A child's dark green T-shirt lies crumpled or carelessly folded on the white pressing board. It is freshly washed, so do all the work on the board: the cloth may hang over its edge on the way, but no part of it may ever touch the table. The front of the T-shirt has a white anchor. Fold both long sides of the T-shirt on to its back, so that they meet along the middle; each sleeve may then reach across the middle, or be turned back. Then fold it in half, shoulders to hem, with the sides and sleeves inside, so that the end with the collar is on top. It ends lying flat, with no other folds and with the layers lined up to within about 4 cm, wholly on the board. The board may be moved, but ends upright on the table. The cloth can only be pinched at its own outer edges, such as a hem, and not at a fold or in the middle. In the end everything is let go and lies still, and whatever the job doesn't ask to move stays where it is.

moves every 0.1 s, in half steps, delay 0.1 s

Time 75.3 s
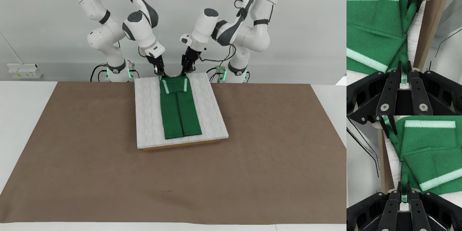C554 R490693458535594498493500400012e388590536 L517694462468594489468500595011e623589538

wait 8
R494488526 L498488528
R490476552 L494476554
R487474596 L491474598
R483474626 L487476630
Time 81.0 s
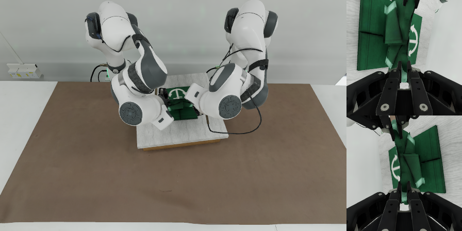C554 R497672394531566569496573432012e436618455 L523672399477569569479428566011e585614457

hold
L500502504
hold
hold
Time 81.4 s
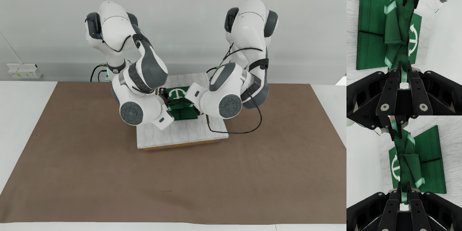C554 R497672394530566569496573432012e436618455 L523672399477569569479428566011e585613457

hold
hold
hold
hold
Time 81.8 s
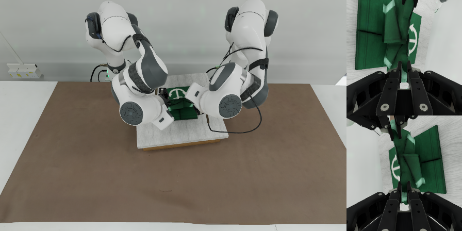C554 R497672394530566569496573432012e436618455 L523672400477569569479427565011e585613458

hold
hold
hold
R498498502500500500540 L500500500500502500540
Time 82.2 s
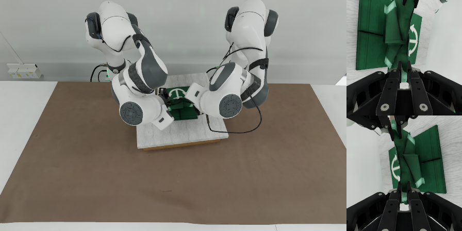C554 R497672394530566569496573432012e436618455 L523672399477569569479428566011e585613458

R500498502500500500540 L500500500502502500540
R500500500500500500540 L500500500502502500540
R500500500500500500529 L500500498502502500530
R500502500500500500515 L500500498500502500518
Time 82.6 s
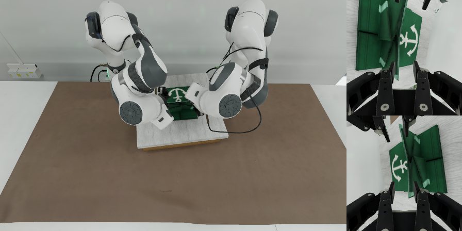C554 R497672394530566569496573432044e436618455 L523672400477569569479428566041e585613458

L500500498500500500506
hold
hold
hold
